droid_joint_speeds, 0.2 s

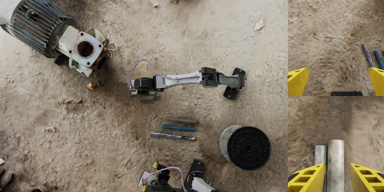R joints 29 143 121 -38 3 4, 530 -29 44, 46 21 -86, 41 -91 0, 38. L joints 12 76 98 -84 6 12, 272 352 311, 47 0 -88, -2 -100 -1, 94. Camera 422 111 1404, 4 -8 -100, -90 -43 0

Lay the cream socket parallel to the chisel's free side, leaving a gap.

[-0.06, 0.00, -0.10, 0.09, -0.03, -0.05, 0.59, 0.00, 0.00, 0.00, 0.00, 0.00, 0.00, 0.00]
